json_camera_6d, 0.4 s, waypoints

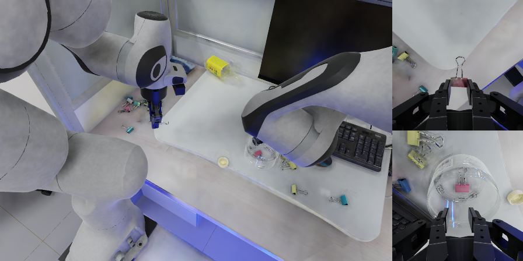R 202 25 768, -22 30 93, -87 38 -32, 30. L -132 -33 794, -11 67 73, 28 73 -63, 25. Camera 735, 0 -64 -76
{"right": {"position": [0.202, 0.025, 0.768], "rotation": [0.447, 0.877, -0.176, -0.868, 0.377, -0.322], "gripper": 0.030}, "left": {"position": [-0.132, -0.033, 0.794], "rotation": [0.954, -0.133, 0.267, 0.277, 0.726, -0.629], "gripper": 0.025}}

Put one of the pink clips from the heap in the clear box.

{"right": {"position": [0.240, -0.008, 0.697], "rotation": [0.691, 0.713, -0.119, -0.682, 0.589, -0.434], "gripper": 0.030}, "left": {"position": [-0.097, -0.041, 0.779], "rotation": [0.952, -0.122, 0.279, 0.273, 0.748, -0.604], "gripper": 0.000}}
